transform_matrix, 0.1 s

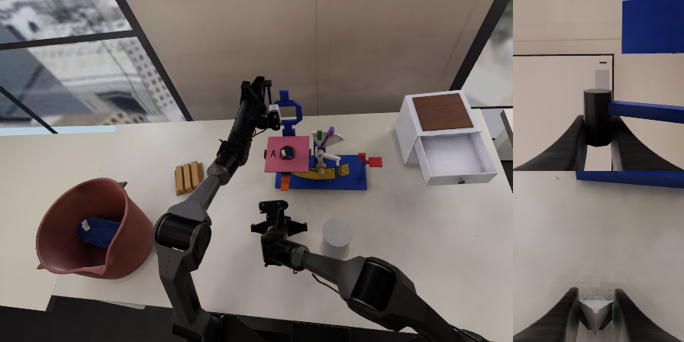R 325 124 29, 63 5 -77, 8 -100 -1, 21. L 600 165 340, 96 -23 14, 14 0 -99, 18. Camera -6 1 892, 50 22 -84, 12 -98 -18
right matrix: 0.773 0.077 0.630 0.325 0.055 -0.997 0.054 0.124 0.633 -0.007 -0.774 0.029; gripper: 0.021
left matrix: -0.230 0.142 0.963 0.600 -0.973 -0.002 -0.232 0.165 -0.031 -0.990 0.139 0.340; gripper: 0.018

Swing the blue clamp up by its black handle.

right matrix: 0.770 0.087 0.632 0.324 0.072 -0.996 0.048 0.124 0.634 0.009 -0.773 0.017; gripper: 0.000
left matrix: -0.230 0.141 0.963 0.600 -0.973 -0.002 -0.232 0.165 -0.031 -0.990 0.138 0.340; gripper: 0.000
